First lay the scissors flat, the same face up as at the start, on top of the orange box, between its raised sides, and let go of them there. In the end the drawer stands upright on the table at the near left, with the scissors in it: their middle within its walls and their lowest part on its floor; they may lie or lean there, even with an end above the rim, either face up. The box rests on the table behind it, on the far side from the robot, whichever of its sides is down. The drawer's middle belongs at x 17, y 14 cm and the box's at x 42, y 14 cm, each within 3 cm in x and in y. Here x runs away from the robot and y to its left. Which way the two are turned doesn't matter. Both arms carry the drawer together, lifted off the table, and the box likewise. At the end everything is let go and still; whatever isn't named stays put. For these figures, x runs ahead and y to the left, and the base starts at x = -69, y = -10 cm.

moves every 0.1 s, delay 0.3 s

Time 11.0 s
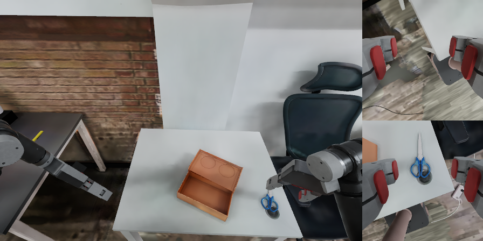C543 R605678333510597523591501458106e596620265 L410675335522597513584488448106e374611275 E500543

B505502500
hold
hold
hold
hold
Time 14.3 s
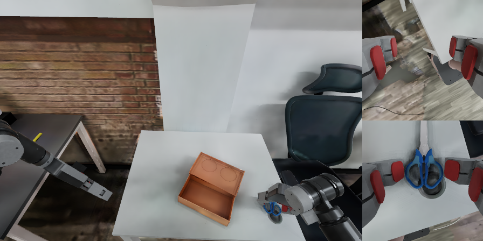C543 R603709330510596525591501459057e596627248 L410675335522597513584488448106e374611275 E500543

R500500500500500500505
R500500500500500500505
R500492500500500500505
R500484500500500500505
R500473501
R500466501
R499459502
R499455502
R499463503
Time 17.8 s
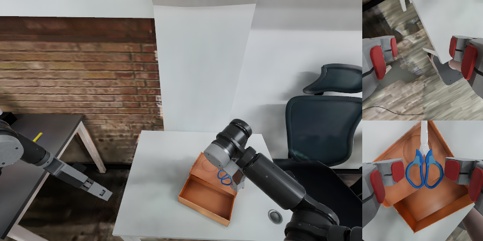C543 R549682352515596522543513411057e563600281 L410675335522597513584488448106e374611275 E500543

R492510502500503500500e503490509
R495514505
R500518501
R501514500
R501510499e508500505
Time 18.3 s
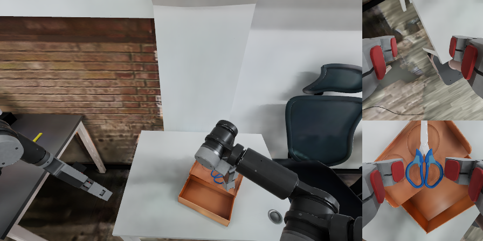C543 R543686355516596522533515407057e562593285 L410675335522597513584488448106e374611275 E500543

R500505500e507499505
R502501502
hold
hold
hold
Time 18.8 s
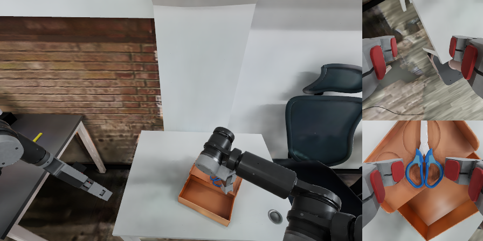C543 R543691355517596522533515407057e563593286 L410675335522597513584488448106e374611275 E500543

hold
R500499500500500500531
R500499500500500500531
R500499500500500500509
hold
R500486500e508496507
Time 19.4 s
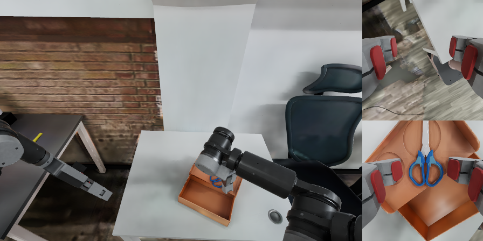C543 R543691355517596522533515407080e563593286 L410675335522597513584488448106e374611275 E500543

R500473500e510493510
R504473496500495502525 L519500504500500499500
R504478489498490505527 L538501507501500498500
R506490484497488506509 L553502509502500497500
R506497482498487507500 L558503510502500497500
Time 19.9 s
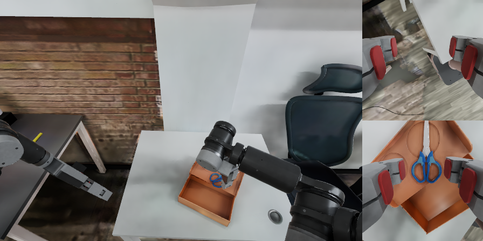C543 R542684355516596522535515408089e567592288 L411675335522597513585488448106e375611276 E500543

R508501480498486507500 L561503510502501497500
R508501481499486507500 L561502510502501498500
R508501481499487508500 L560502510502500498500
R508501481499486508500 L561502510502500497500
R508500481500486507500 L561502510502501497500
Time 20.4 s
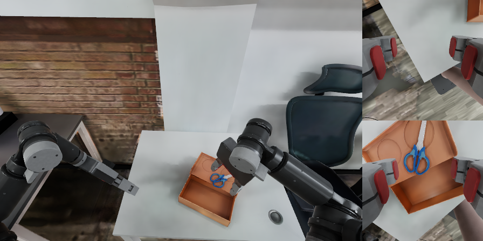C543 R544679346499598520555517418106e582604284 L439677340527595516584485448106e389612279 E500543

R508500481501487507500 L560502510502501497500
R508501480501487507500 L559502510502500497500
R508501480502486507500 L560502510502500497500
R508501481502487508500 L559502509501500497500
R509501481502488508500 L557502509501500498500
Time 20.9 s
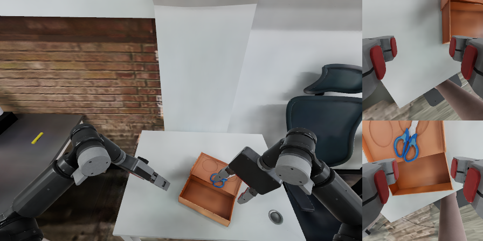C543 R548680336481597517571526435106e597612277 L471678346532593520583483447106e405609282 E500543

R507509486502491505500 L544509507502501498500e518481509
R505517490502494503500 L532516505e509487507
R503522494501497502500 L513523503
R503526497 L503523501
R501516498 L499515499
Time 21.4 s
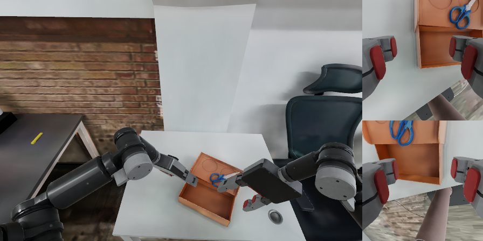C543 R550682327465592516580538453106e610617266 L499682351537590523582480447106e419601285 E500543

R501504498 L499505499
hold
hold
hold
R502509498500499500460 L501509498500499500460
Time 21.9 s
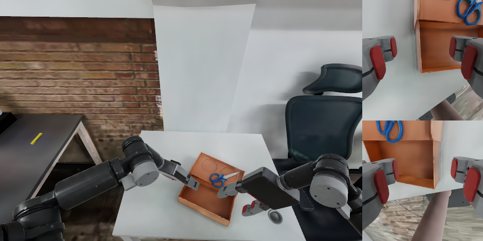C543 R551689326464592515580539454106e612620261 L500689351536590522582480447106e420601285 E500543

R503517497500499500460 L502518496500499500460
R503521497499500500482 L501523495500500500480
R501522498499500500473 L501523497500500500473
R500520499500500500508 L500520498500500500514
R499518499 L501517499
R499514500 L501513499
R499510500 L501510499
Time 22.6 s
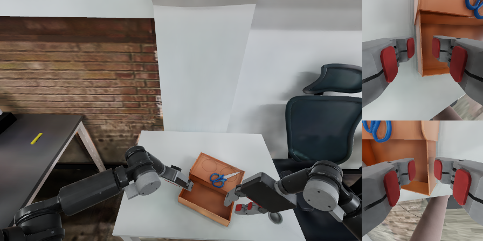C543 R552698326463592515580540455040e613621258 L501698350536590523583480447041e421602283 E500543

R499505500500500500467 L500505500499500500468
R499501500500500500469 L499501500499500500469
R499500500
R500500501500500500508 L500500500500499500505
hold
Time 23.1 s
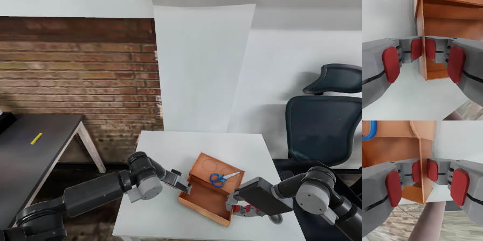C543 R552704325464592515581539456006e612622256 L501704350536590523582481447007e422602283 E500543

hold
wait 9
R497499494 L497500494
R493499489 L492499489
R491499486 L491500487
R491499487 L492500487
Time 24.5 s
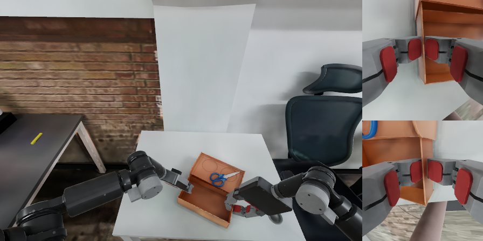C543 R551704325464592515581539455006e612622256 L501703350536590523583480447006e421603282 E500543

R492495488 L492495488
R492490489 L493491489
R495484493 L496484493
R497479496 L498479496
R498486499 L500487499
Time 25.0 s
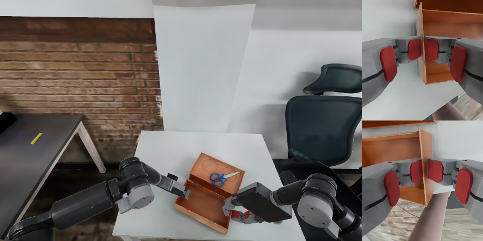C543 R547702319464592515580539455006e611624252 L497701343536590523583480448006e416610278 E500543

R499496500 L500497500
hold
hold
hold
R489500504500498500500 L488499501501499500500
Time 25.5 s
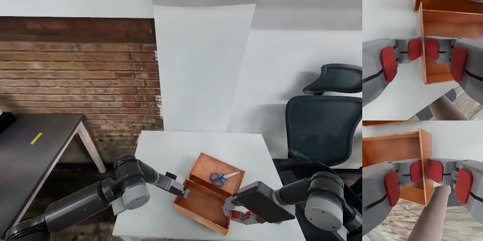C543 R546696317464592515580539455006e610624253 L496696341536590523583480448006e413612277 E500543

R479500507500497500500 L476499502500498500500
R468499511500496500500 L465501502500496500500
R461499513500495500500 L458500504500495500500
R458498515500494500500 L455501503500494500500e480514485
R458498515500494500500 L455501504500494500500e481513484
R458499515501494500500 L456501502500494500500
R458499514501494500500 L455500503500494500500
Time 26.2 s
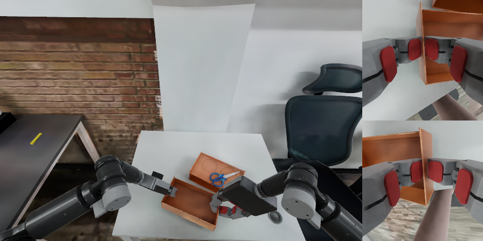C543 R532697322463592512583539461006e601622262 L481695343535590526586481452006e404616274 E500543

R458498514500494500500 L455500503500495500500
R458498515500495500500 L455500503500495500500
R458498515500495500500e464477519 L455501503500494500500
R458499514500494500500 L455501503500494500500
R461500512500495500500 L460503503500495500500
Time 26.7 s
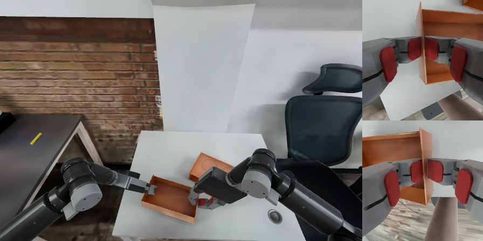C543 R510697330462592508587539470006e586614275 L457695345532590529590481461006e392621267 E500543

R465502511500496500500 L465505503500496500500
R480510507 L479512501
R494516502 L492518500
R499515500e501495504 L498516499
R500511500e502495505 L499511499
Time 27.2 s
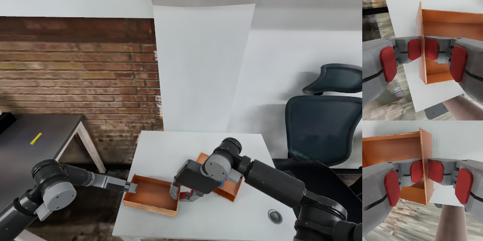C543 R491698337461592505589539478006e570600284 L437697347529590532593481470006e381622262 E500543

R502506501 L500505499
hold
hold
hold
R500499500500499500530 L500500500500500501529
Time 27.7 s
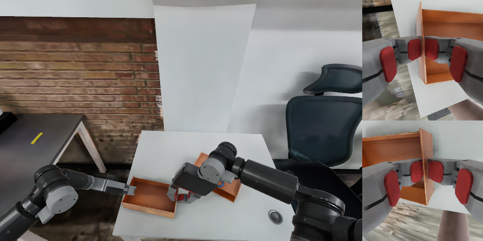C543 R490703337461592505589539477006e567597286 L435703347529590532593481470006e380623260 E500543

R501499500500500500530 L500499500500500500529
R500499500500500500510 L500499500500500500511
hold
R500487499500499500505 L501487500
R500474500 L500476500
